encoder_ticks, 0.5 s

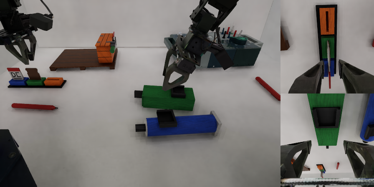R joints 31 13 40 41 27 94, 277 -40 84, 6 42 -91, -99 14 0, 67. L joints 15 22 17 -1 52 107, 384 394 100, -2 0 -100, -100 3 2, 21. Camera -111 29 324, 80 1 -60, 0 -100 -1
2406,2191,2498,2519,2358,3121,67,2216,2297,2244,2041,2639,3261,21

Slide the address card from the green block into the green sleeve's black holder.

2406,2192,2497,2520,2357,3119,68,2220,2305,2238,2044,2632,3260,22
